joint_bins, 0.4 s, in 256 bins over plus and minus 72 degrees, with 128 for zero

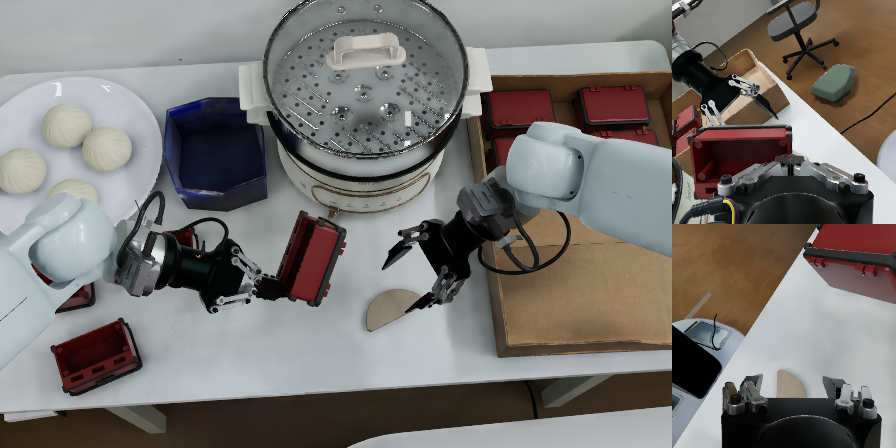R joints 23 45 -89 85 38 7 -50, 406 -94 103, -21 57 -79, 93 37 2, 70. L joints 10 -34 46 -94 -17 -24 51, 389 53 168, -10 -82 -57, -80 41 -44, 3. Camera 91 18 1094, 39 -3 -92, -8 -100 0

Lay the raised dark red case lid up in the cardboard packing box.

116 115 147 128 158 154 114 255 152 141 120 114 185 109 55 0
